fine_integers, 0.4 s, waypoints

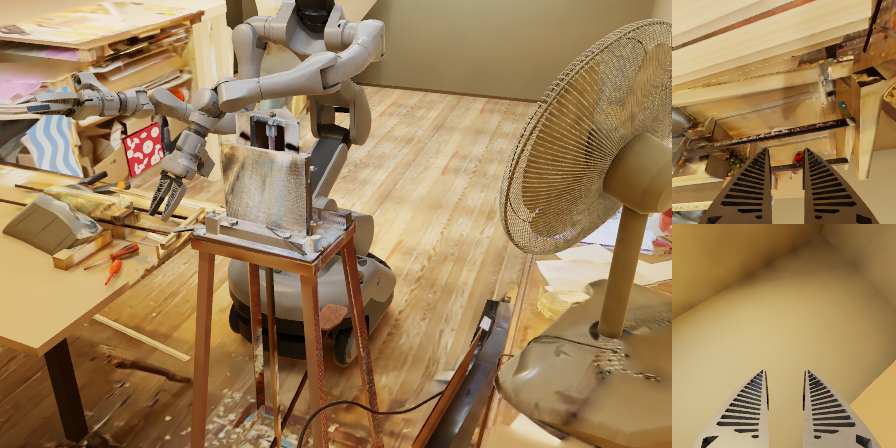R 746 -454 327, 96 -20 21, -2 -78 -62, 48. L 709 -113 52, 62 -16 -77, 25 97 -1, 44. Base. Camera 1926 997 825, -81 -38 -46, -43 90 0
74612,-45385,32694,-15936,7612,-21290,4849,70912,-11291,5152,3053,24345,-1173,4387,0,0,0

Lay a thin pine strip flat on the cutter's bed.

74600,-45383,32717,-15923,7607,-21297,4907,70406,-11099,6587,3015,24359,-1178,3994,-3,1,0
